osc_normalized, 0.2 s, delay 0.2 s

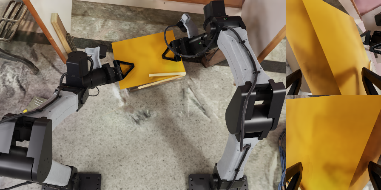R 431 -103 161, 13 65 -75, 48 -70 -52, 98. L 387 79 131, 52 -75 -40, -23 -57 79, 98. Camera -5 2 872, 36 1 -93, 1 -100 -1

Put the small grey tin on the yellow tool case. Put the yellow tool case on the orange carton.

[-0.002, -0.004, 0.006, -0.001, 0.004, -0.002, -1.00, -0.018, 0.003, 0.006, -0.001, 0.001, -0.006, -0.99]
